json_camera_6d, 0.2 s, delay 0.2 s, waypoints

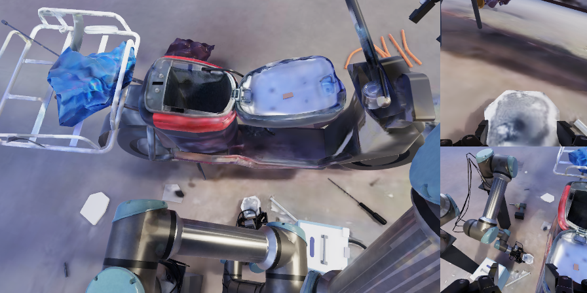R 370 -211 466, -44 62 65, -33 -79 52, 62. L 160 326 1334, 2 -51 86, 94 -28 -19, 84. Camera 1397, -9 -43 -90
{"right": {"position": [0.370, -0.211, 0.466], "rotation": [-0.836, -0.017, -0.548, -0.328, -0.786, 0.524], "gripper": 0.062}, "left": {"position": [0.160, 0.326, 1.334], "rotation": [-0.341, -0.810, -0.477, 0.940, -0.285, -0.189], "gripper": 0.084}}

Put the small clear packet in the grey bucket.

{"right": {"position": [0.370, -0.210, 0.466], "rotation": [-0.836, -0.018, -0.548, -0.327, -0.786, 0.524], "gripper": 0.062}, "left": {"position": [0.163, 0.263, 1.310], "rotation": [-0.687, -0.670, -0.282, 0.727, -0.632, -0.270], "gripper": 0.072}}
